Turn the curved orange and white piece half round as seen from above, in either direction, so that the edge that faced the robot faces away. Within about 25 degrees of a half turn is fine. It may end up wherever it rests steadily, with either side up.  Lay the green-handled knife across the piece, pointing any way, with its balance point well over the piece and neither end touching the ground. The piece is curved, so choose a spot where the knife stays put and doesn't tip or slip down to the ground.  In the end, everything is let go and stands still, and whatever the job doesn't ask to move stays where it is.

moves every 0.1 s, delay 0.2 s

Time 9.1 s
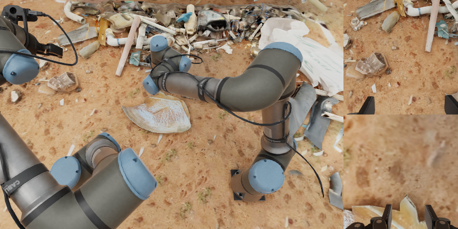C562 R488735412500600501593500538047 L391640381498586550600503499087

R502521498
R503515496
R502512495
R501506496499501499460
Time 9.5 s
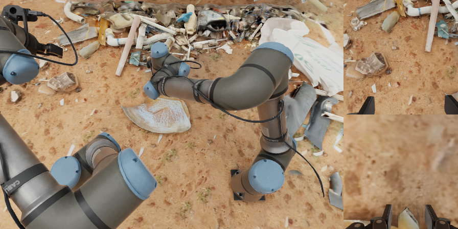C562 R489742412500600500593500538047 L391640381498586550600503499087

R501503497499501499460
R500501499500500500460
R500501499500500500472
R500500499500500500473
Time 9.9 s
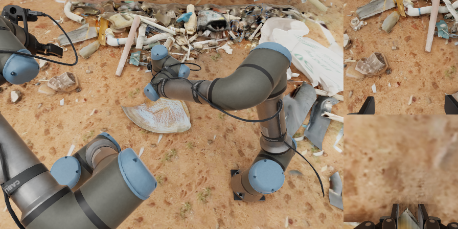C562 R489743411500600500593500537028 L391640381498586550600503499087

R501499499500500500473
hold
R500496499
R500492500
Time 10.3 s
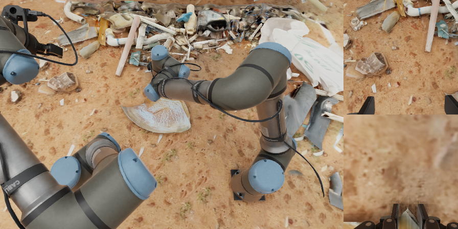C562 R489744411500600500593500537028 L391640381498586550600503499087

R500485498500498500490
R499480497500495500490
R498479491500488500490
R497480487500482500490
